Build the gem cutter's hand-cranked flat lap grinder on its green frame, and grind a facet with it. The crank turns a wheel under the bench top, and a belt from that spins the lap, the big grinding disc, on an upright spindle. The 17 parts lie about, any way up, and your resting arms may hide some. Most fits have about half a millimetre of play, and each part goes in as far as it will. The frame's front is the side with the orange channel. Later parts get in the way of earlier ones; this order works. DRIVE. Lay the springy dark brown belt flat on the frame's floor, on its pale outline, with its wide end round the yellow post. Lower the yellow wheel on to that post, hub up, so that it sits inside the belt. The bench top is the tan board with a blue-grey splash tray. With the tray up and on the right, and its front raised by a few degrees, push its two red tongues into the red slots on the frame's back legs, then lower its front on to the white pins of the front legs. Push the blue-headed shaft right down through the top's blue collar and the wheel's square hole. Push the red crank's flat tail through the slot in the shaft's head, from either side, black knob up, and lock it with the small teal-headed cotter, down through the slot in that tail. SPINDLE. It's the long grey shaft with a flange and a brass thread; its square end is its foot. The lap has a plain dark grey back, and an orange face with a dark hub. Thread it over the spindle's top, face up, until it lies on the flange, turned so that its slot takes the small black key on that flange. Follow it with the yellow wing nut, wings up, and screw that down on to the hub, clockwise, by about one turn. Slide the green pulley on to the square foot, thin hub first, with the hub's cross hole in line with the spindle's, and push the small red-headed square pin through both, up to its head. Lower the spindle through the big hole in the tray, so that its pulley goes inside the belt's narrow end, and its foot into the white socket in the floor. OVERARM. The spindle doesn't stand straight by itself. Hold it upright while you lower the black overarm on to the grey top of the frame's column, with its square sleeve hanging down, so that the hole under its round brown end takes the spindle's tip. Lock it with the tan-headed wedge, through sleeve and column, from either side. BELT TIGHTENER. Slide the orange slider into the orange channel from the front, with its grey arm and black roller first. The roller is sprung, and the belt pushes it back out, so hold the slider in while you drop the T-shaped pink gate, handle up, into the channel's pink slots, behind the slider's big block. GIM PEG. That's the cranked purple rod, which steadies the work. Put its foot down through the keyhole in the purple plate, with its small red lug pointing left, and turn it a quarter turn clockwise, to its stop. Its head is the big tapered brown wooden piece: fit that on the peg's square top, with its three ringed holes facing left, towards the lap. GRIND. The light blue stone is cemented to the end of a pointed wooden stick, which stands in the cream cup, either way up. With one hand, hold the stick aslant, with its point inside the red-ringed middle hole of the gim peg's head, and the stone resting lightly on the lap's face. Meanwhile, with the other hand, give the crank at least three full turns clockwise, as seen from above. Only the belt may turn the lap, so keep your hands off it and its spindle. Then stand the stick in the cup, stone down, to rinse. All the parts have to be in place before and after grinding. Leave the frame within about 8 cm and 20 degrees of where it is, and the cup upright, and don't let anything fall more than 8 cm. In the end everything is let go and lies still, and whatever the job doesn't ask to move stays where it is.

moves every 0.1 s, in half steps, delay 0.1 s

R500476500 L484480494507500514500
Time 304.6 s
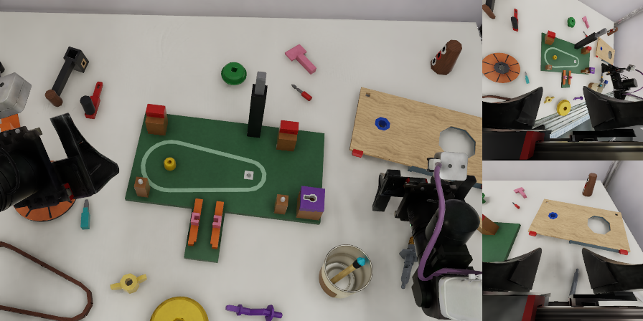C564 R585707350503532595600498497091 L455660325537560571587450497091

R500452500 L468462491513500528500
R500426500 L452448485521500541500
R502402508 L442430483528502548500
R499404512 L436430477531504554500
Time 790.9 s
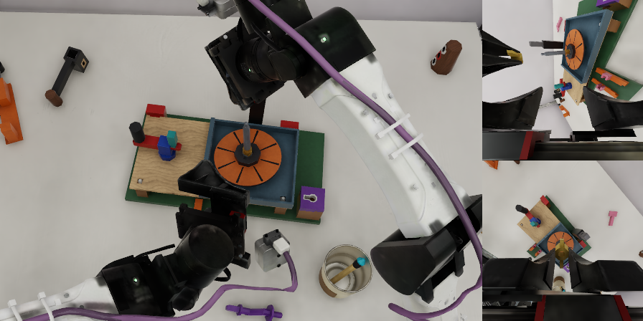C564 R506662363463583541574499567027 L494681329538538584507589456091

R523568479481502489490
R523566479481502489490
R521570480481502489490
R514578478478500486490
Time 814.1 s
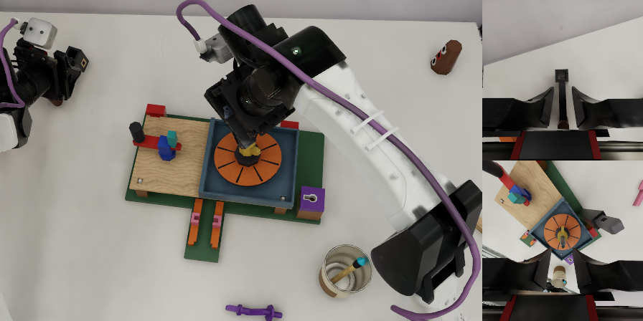C564 R512680354477595522573501568048 L423711406532530590594501466041

L499512497493496500500
L499512497494496501500
L499508497
L501504498
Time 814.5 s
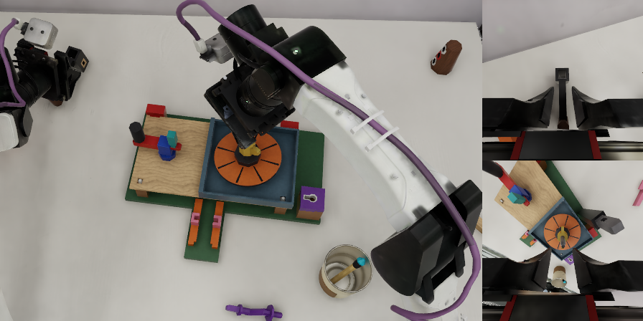C564 R512680354477595522573501568048 L422712406531532590595500468041

hold
hold
hold
hold
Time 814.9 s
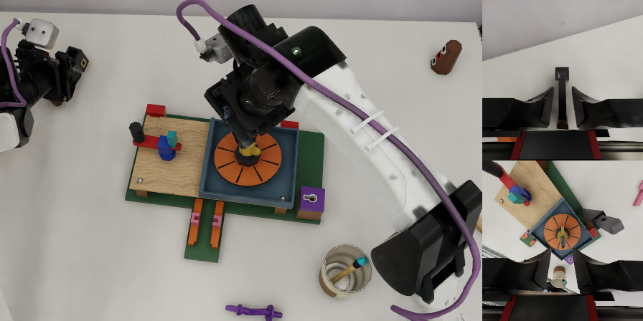C564 R512680354477595522573501568048 L423713406530533589595500468041

L500498500500502500460
L500498500500502500460
L500498500500502500473
L500498500500502500488
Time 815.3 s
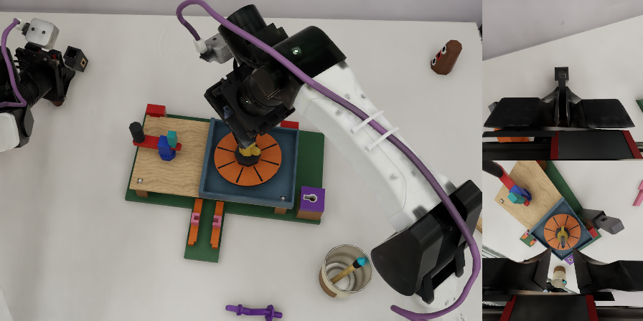C564 R512680354477595522573501568048 L423713406530533589595500468014

L500498500500502500488
L500498500500502500488
hold
hold
hold
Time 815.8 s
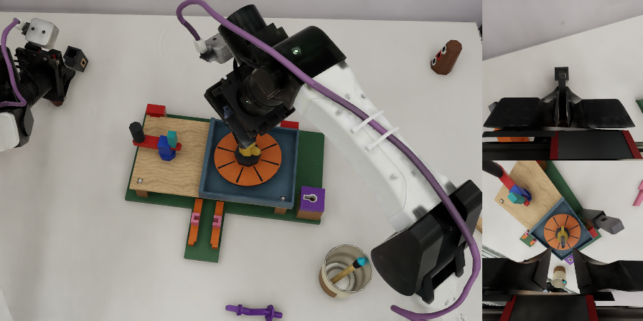C564 R512680354477595522573501568048 L423713406530534589595500468014

hold
R537474503502508501500 L502468494498500499490
R573448506503516502500 L503438488496498499490
R598438505505522503500 L503418473489492498490
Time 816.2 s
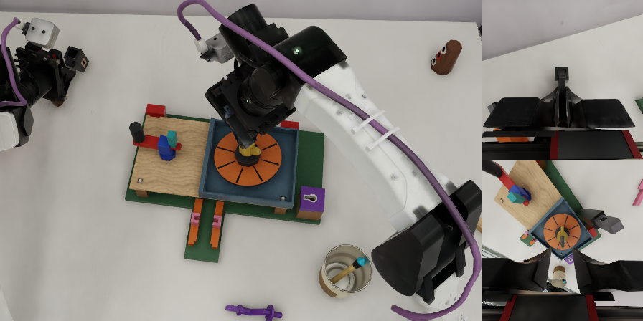C564 R513680355477595523574501568048 L423713405530534589595499468014

R607434499505524503500 L503396456484488499490
R598448486502522501500 L500376450486484500490
R559476484498514499500 L498394463493486500490
R557492480495514497500 L497410455490484501490
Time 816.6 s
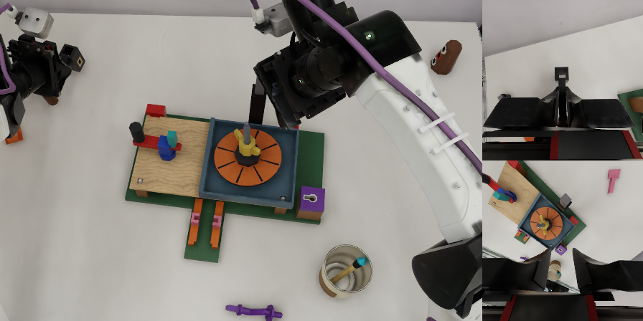C564 R530666357477592533582500557048 L424700400528541586596496471014

R563496477495516497500 L496428445486482500490
R582492475497522498500 L495430432478480500490
R566484484500518500500 L498432446486482500490
R564476483503520502500 L499428440489482502490
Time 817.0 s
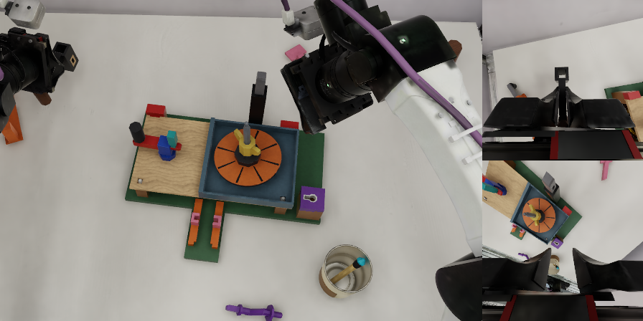C564 R539666353480593532586501552048 L424694394525548584597494475014

R563480482503520502500 L498432434487482501490
R574490475502522501500 L497434421484480502490
R558494486502518501500 L496442435489484502490
R559490484504520501500 L496444430489484502490
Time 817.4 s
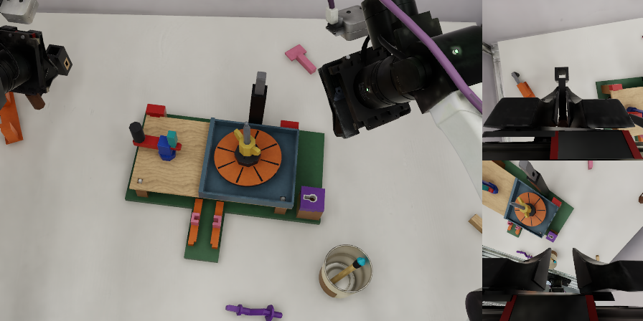C564 R550662349482592536590501543048 L424685386520554582598492481014

R557492480504520501500 L496454423486482503490
R570498470504524501500 L498458410482482502490
R557498480503520499500 L497462426486484503490
R558496478506522502500 L496462420486484503490
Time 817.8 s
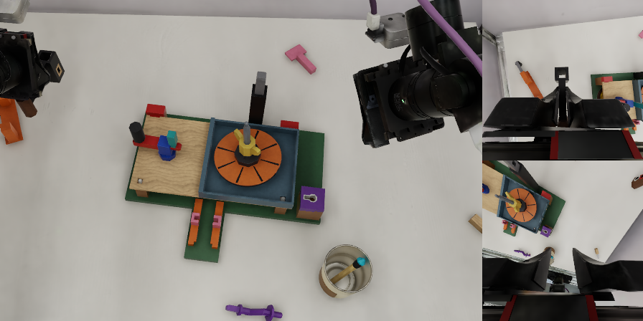C564 R560660344484590540594501535048 L425678377516559579599492486014

R555500475506522502500 L496470416485484504490
R569512465503526499500 L497472404481482504490
R554506476503520499500 L497474421486486503490
R550504476506520499500 L496476416488484504490
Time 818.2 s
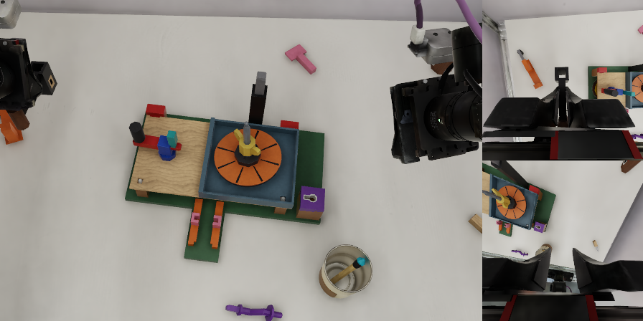C564 R571658337489589545597501523048 L425672365512565576599492491014

R549512470506522499500 L494480412485484504490
R563524456503528499500 L495482400482482505490
R552516470503522499500 L495488417485486504490
R547514469506522499500 L495490415485486504490
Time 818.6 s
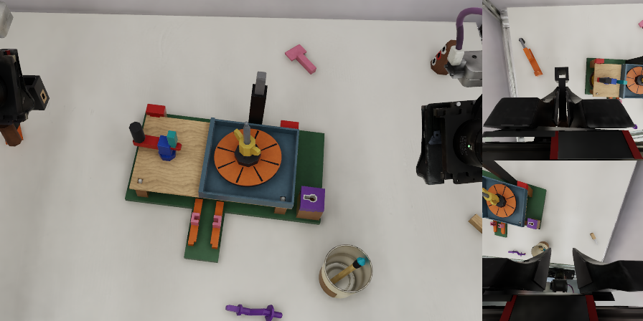C564 R577659330492588548599501514048 L425667356508568573600493495014

R546520468506524499500 L493496409484484506490
R554536455503528499500 L492496396481484507490
R544524470503524499500 L493498416484486506490
R526512491503514499500 L492496411484486506490
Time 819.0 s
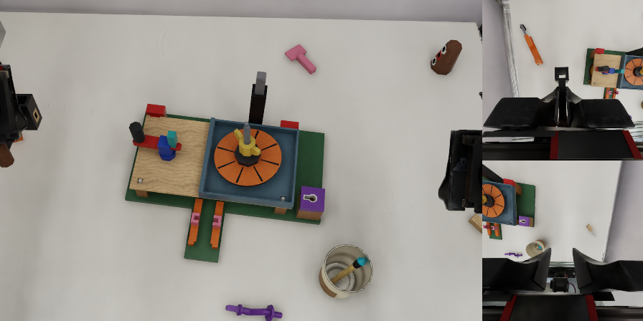C564 R586662320499585552600501501048 L426663344504572569600495500014

R508506513500506500500 L492502408484486506490
R504514519 L492502401481484507490
R502516518494504498500 L491500417487486506490
R503516517494504498500 L491504424487486506490
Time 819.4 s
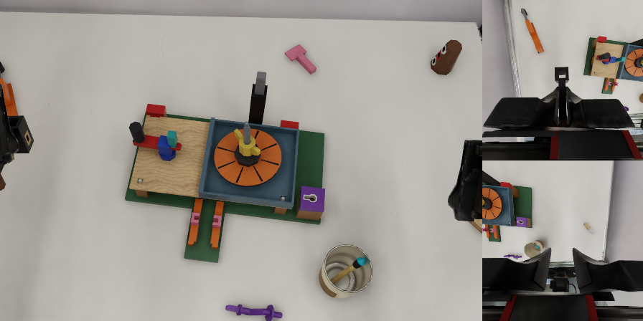C564 R586661320499584554600501500048 L426661335501576565600496503014

R503516514494502498500 L491512434487488506490
R503510509 L491514438487488506490
R502504504 L492514444488490507490
L491512448489490505490
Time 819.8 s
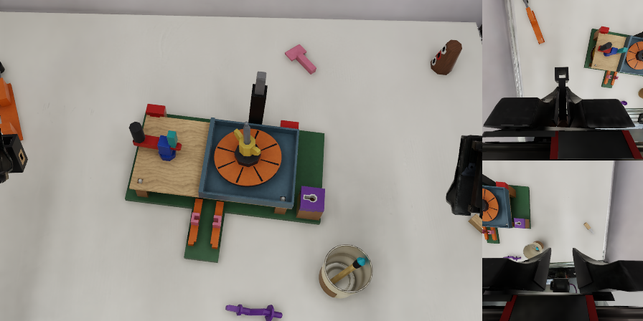C564 R587663322501585552600500498048 L426660326499578562600497506014

L491514456491490506490
L492516461491490506490
L490514464491492506490
L492514466492492504490
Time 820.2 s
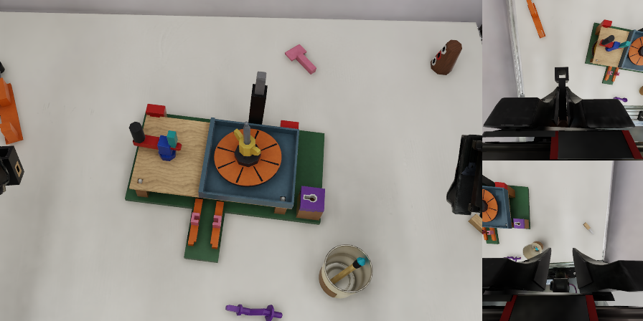C564 R587663322501585552600500498048 L426659322497579561600498507014

L491514467492492504490
L490512472494492506490
L488512478495492504490
L489512483497492505490
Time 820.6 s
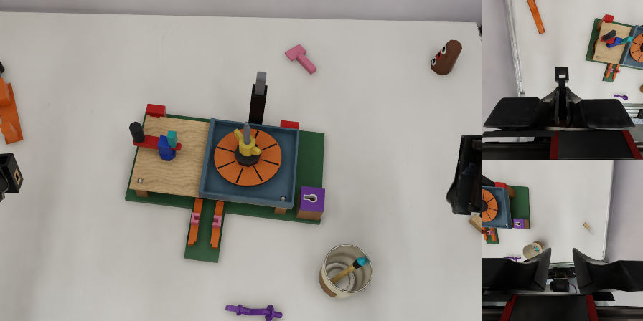C564 R587663322501585552600500498048 L426659320497580559600498507014

L490512486497492505490
L492512487497492505490
L490512486497492505490
L492510487498494503490
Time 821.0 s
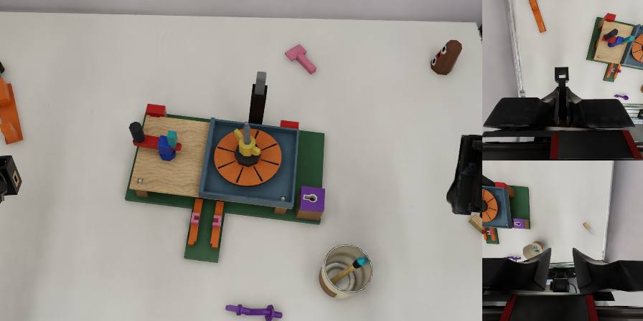C564 R587663322501585552600500498048 L426660319495581559600499509014

L494506494
L497504498
hold
hold
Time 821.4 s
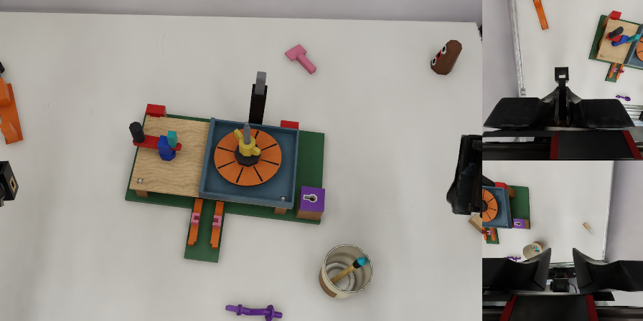C564 R587663322501585552600500498048 L425661318493581558599500511014

hold
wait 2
L506522521502490504490
L512544539503480509490
L512550547507478512490
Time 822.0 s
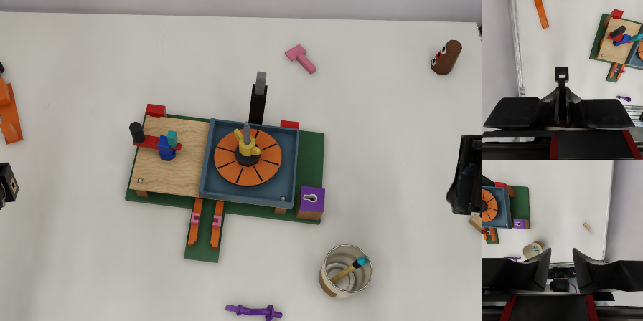C564 R587663322501585552600500498048 L426663318492582557599501512014

L511554555514470512490
L507556562521464512490
L508558560523464513490
L514562558528464512490
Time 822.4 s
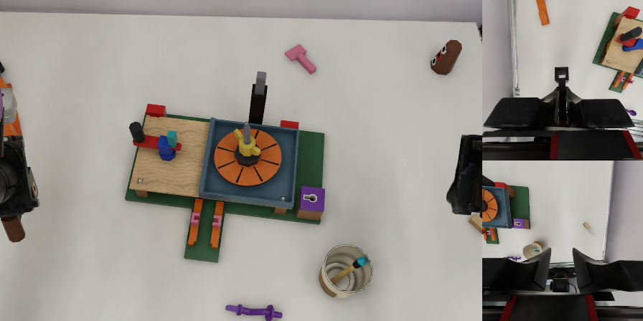C564 R587663322501585552600500498048 L430676322481581556597508522014

L514562555535462512490
L512550547534466511490
L514548541539464509490
L515546539546462507490
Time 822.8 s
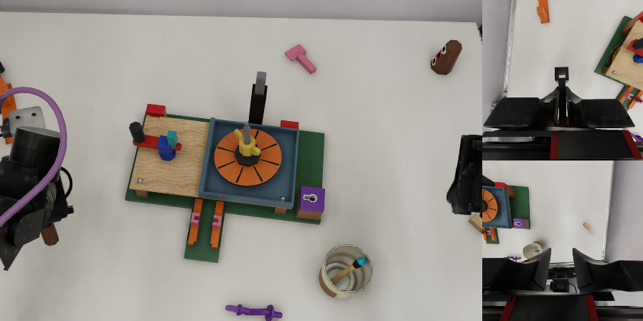C564 R587663322501585552600500498048 L435688326470574560594511534014

L511536534542468506490
L508538524541470503490
L505526525542470502490
L504528519541472503490
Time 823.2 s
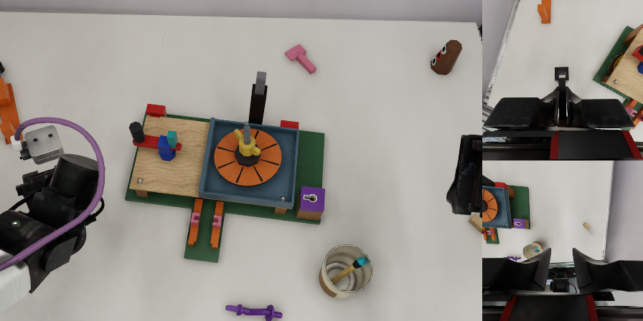C564 R587663322501585552600500498048 L438698327461564566589507545014

L503516517532478502490
L497510519528482502490
L494508520522486500490
L493512514516488501490
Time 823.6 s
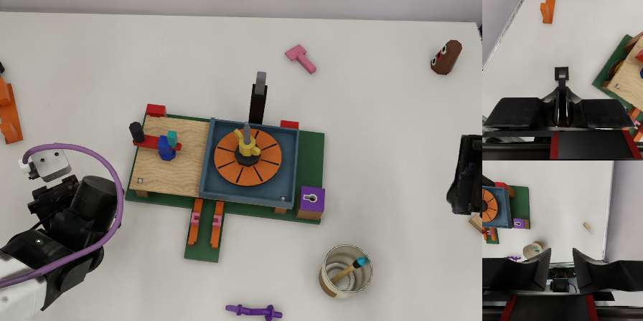C564 R587663322501585552600500498048 L439702327458558570587503550014

L495514511512492503490
L495512511509492504490
L496512509509494504490
L494512508508494506490
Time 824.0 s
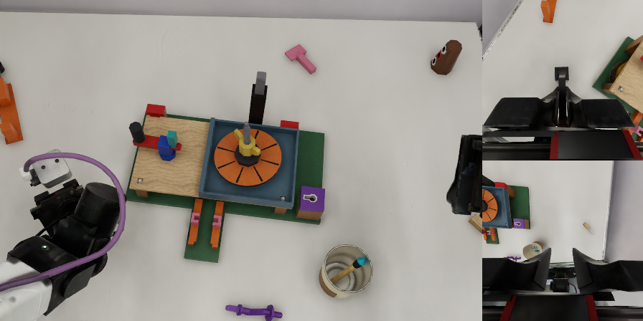C564 R587663322501585552600500498048 L439706328456556571585501552014

L494512508508494506490
L494506508507494504490
L494500508507494504490
L493496507507494504490
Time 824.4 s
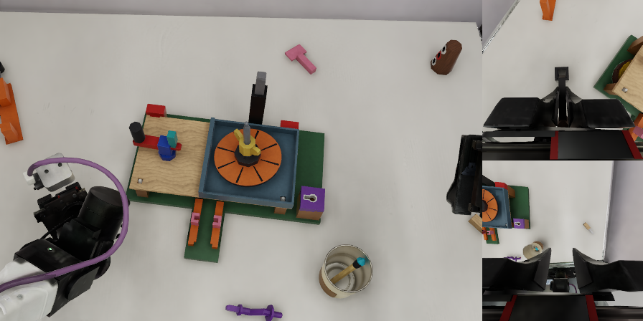C564 R587663322501585552600500498048 L439708328456555571585500552014

L492496504505496503490
L492496504504496505490
L492496504504496505490
L492496504504496505490
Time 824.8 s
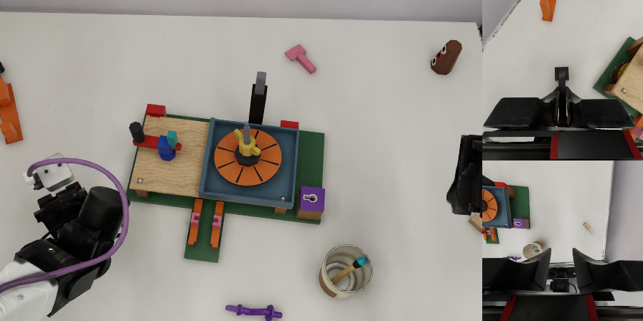C564 R587663322501585552600500498048 L439708328455554572585500553014

L495498504
hold
hold
hold
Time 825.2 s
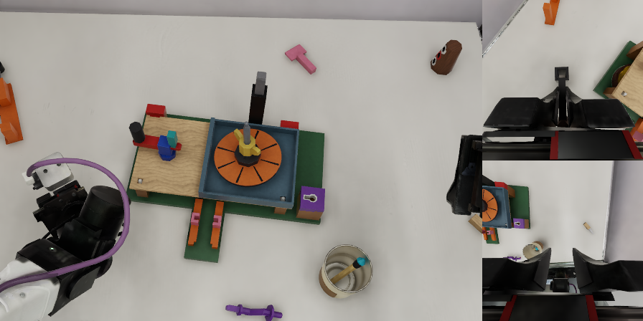C564 R587663322501585552600500498048 L438707329453552572584500554014

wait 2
L499504497497500498490
L498506499493500496490
L498512499493500496490
L500518500493502496490
L503522499496502495490
L503524499496502495490
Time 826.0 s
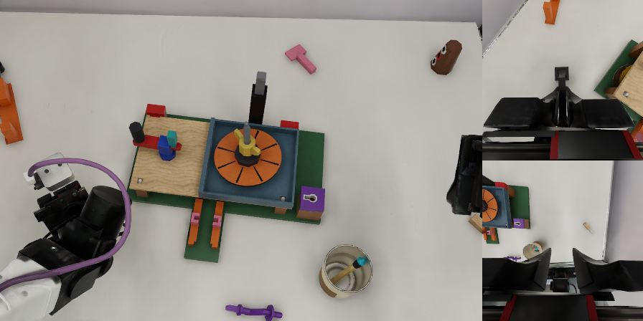C564 R587663322501585552600500498048 L438708329453552571584501554014

L504518501497502493490
L507510504499502494490
L507504504500502493490
L505502503499502494490
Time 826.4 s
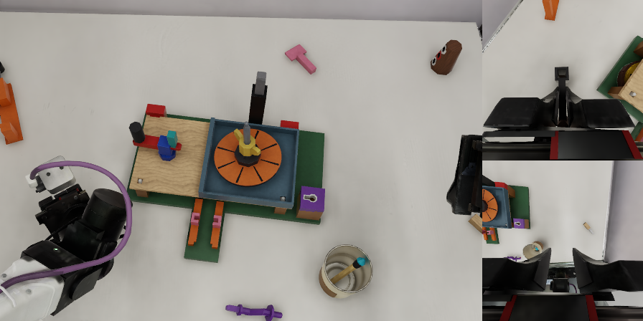C564 R587663322501585552600500498048 L438710328453553571584502554014

L505504503499502494490
L503504502499502494490
L503502502
hold
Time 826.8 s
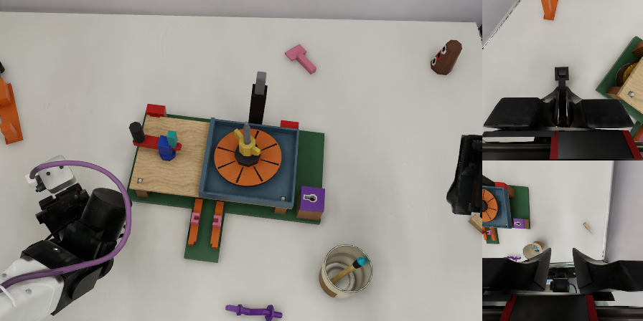C564 R587663322501585552600500498048 L438711329454553571584501554014

hold
hold
hold
hold
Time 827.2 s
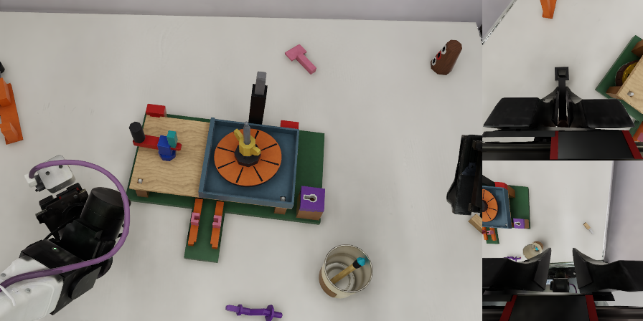C564 R587663322501585552600500498048 L439711329455554571584500554014

L500500500500500500524
L500500500500500500524
L500500500500500500522
hold
hold
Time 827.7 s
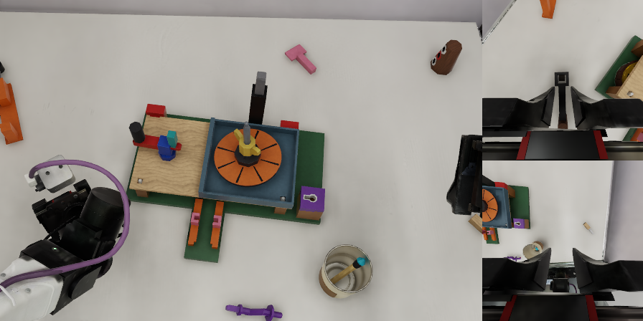C564 R587663322501585552600500498048 L439711329455554571584500554037

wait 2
L502498497
L506496494
L503496495
L503496495
L501496496
L501496496
L501496496
L501496496
L501496496
L501496498
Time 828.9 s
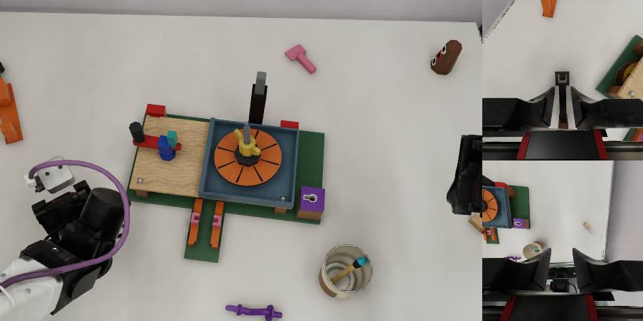C564 R587663322501585552600500498048 L439711328455555570584500554037

L502494501
L501494503
L499494504
L499494504
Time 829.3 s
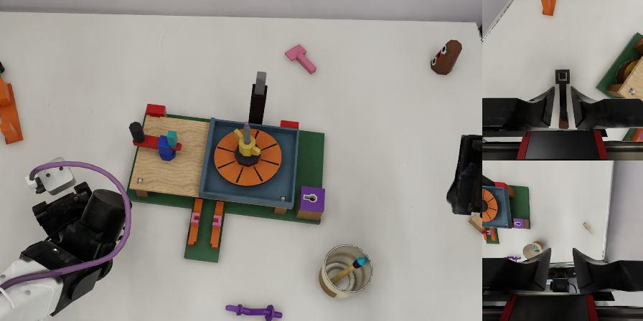C564 R587663322501585552600500498048 L439711328455555570584500554037

L499494504
L501494506
L501494506
L502496504
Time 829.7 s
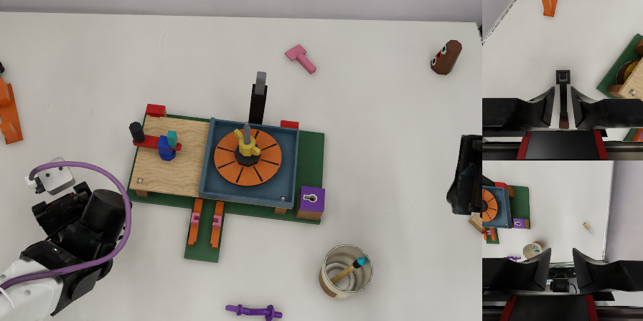C564 R587663322501585552600500498048 L439711328454554570584500554037

hold
hold
hold
R484486523504496498500 L507494490
R470474545505492496500 L513486480
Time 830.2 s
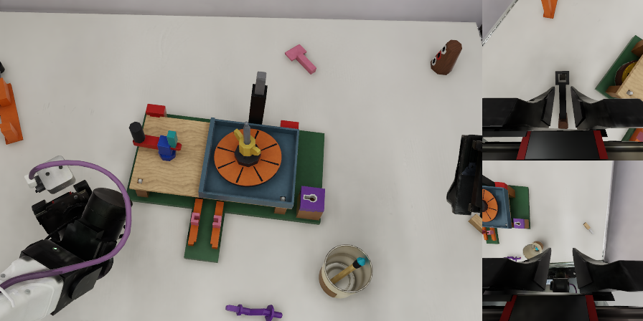C564 R587662322501585552600500498048 L439710328454554571584500554037

R457462568509488494500 L518478469
R471478555503494495500 L509482475
R468494555504496493500 L490472479497492501500
R459502557507496493500 L474462485495486504500
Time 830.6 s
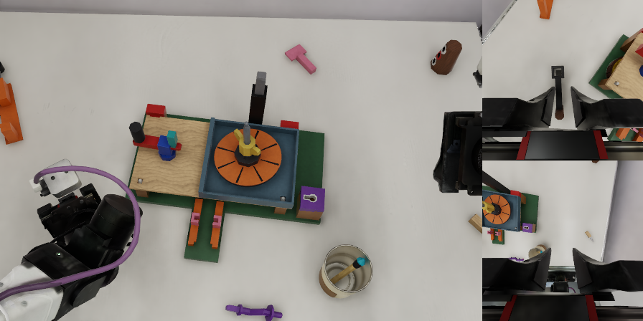C564 R581658329499584555600498506048 L443707326456553572585498553037

R442498572513492492500 L469446489495482504500
R451498570513494494500 L472454491496484502500
R451498570516498494500 L456456490492480504500
R446496570518498495500 L443458488489478505500
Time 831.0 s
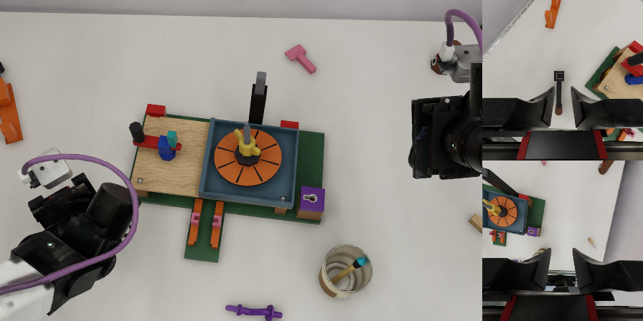C564 R573658336497583556599495513048 L442698327453553571582496557037

R430494573519494496500 L436446496491474506500
R442496565518496498500 L447452496492480504500
R440500561518498498500 L446454491492480504500
R435500558520498499500 L443456484491480503500
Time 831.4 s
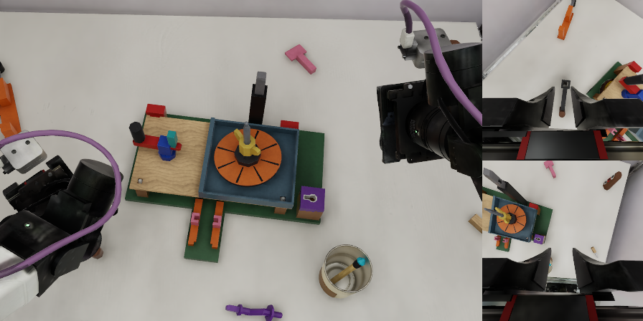C564 R564658343495580560598492518048 L435689328446553565575496566037

R420502559520496499500 L435446483492478504500
R433504554516498501500 L447454486493482503500
R432504551516500501500 L447456479493482503500
R428500546518500502500 L445458475491482503500
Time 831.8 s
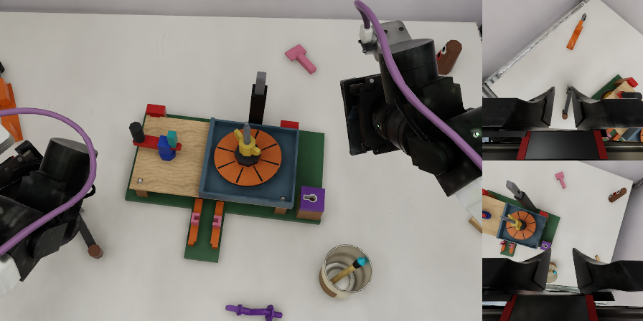C564 R552660348492577564597490524048 L427679329439553559567496574037

R412500545521498502500 L437450472491480503500
R425500541518498502500 L449458476491484503500
R427504538517500504500 L451458469491486503500
R425504537518500505500 L450460464488486504500
